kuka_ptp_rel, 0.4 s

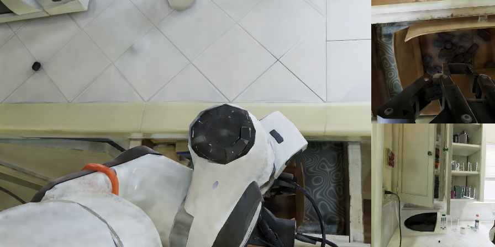R joints -29 14 -10 -148 9 163 -16, 330 -287 -72, -1 0 -100, 52 85 0, 27. Camera 174 -311 711, 38 11 -92, -35 -90 -26

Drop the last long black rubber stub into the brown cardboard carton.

PTP_REL {A1 -0.04, A2 0.34, A3 0.02, A4 0.32, A5 0.00, A6 -0.06, A7 0.00}
GRIP(4.0)
